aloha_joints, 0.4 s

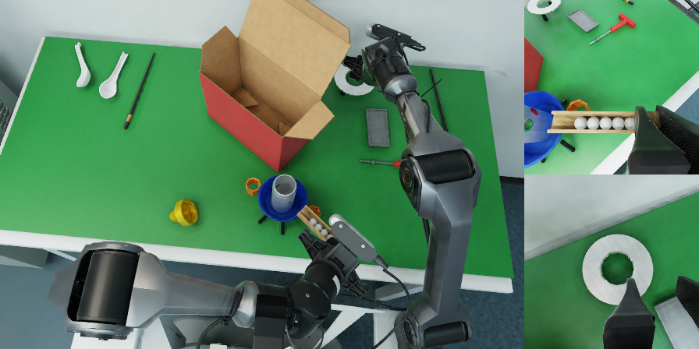R joints 15 132 -114 -19 54 43, 548 -226 88, 44 -16 -88, -36 -93 -1, 47. L joints -89 109 -74 58 44 -86, 133 -148 132, 57 -43 -70, -66 -75 -7, 14. Camera -30 1 861, 38 2 -93, 7 -100 0
[-1.561, 1.896, -1.285, 1.014, 0.771, -1.504, 0.14, 0.254, 2.299, -1.995, -0.323, 0.949, 0.759, 0.47]

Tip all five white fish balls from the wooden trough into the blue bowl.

[-1.552, 1.889, -1.270, 1.018, 0.755, -1.511, 0.00, 0.254, 2.299, -1.995, -0.323, 0.949, 0.759, 0.48]
